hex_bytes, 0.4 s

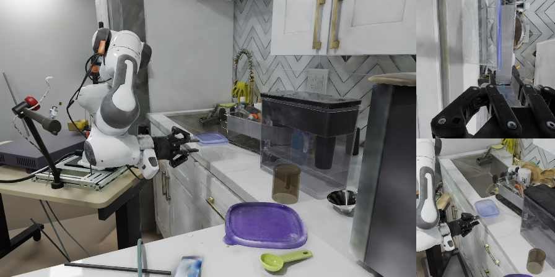R -46 290 948, 80 12 59, 11 -99 4, 30. Camera 368, 0 27 96, 100 0 0

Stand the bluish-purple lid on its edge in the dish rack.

80D7FC8987FE7FB7F5B31
